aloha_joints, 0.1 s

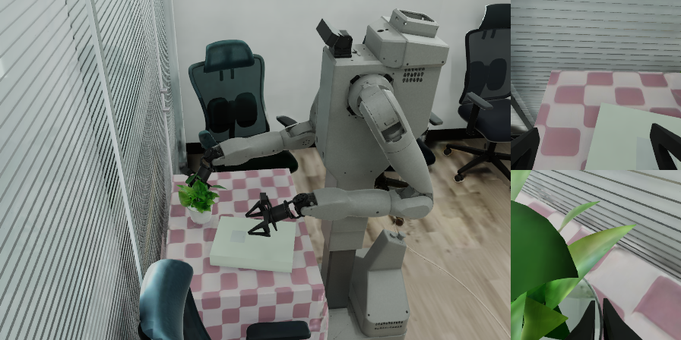R joints -14 -14 18 77 -9 -36 33, 672 -83 111, 52 60 -60, 62 -76 -22, 7. L joints -32 3 3 -126 5 26 0, 443 240 221, 93 -1 -36, 0 -100 3, 89. Camera 564 1581 1384, -9 -82 -56, -99 11 0
[-0.552, 0.054, 0.045, -2.194, 0.093, 0.448, 0.006, 0.99, -0.253, -0.251, 0.310, 1.342, -0.159, -0.632, 0.575, 0.07]

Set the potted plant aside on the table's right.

[-0.549, 0.056, 0.051, -2.194, 0.097, 0.452, 0.010, 0.99, -0.258, -0.253, 0.304, 1.350, -0.172, -0.622, 0.590, 0.00]
